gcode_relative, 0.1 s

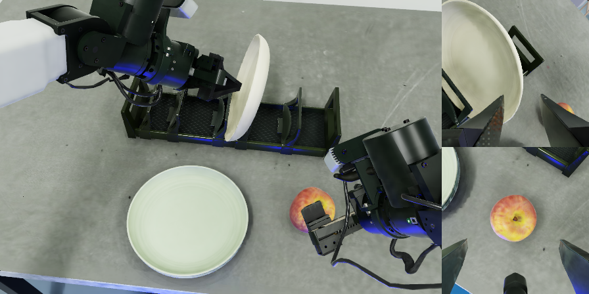R 237 -149 124, 41 26 -87, 54 -84 0, 88. L 377 31 204, 38 -71 -60, -60 -68 42, 33. Camera -36 -19 623, 58 8 -81, 14 -99 0

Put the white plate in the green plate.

T1 G91 G1 X0.0 Y0.0 Z0.0 A0.0 B0.0 C0.0 S87.8
T2 G91 G1 X-0.6 Y0.0 Z-0.3 A0.0 B0.0 C0.0 S33.4
